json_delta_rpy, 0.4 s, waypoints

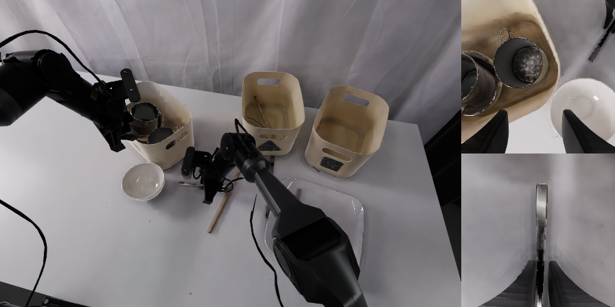R 393 102 13, -4 41 -91, 100 9 0, 9. L 399 265 214, 35 -14 -93, -80 -56 -22, 41. Camera 83 -45 641, 56 13 -82, 22 -98 0

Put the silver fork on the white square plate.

{"right": {"position": {"x": -1.1, "y": -3.3, "z": 23.2}, "rotation": {"roll": 0.1, "pitch": -0.1, "yaw": -1.0}, "grip": 0.00}, "left": {"rotation": {"roll": -0.1, "pitch": 0.0, "yaw": -0.1}}}
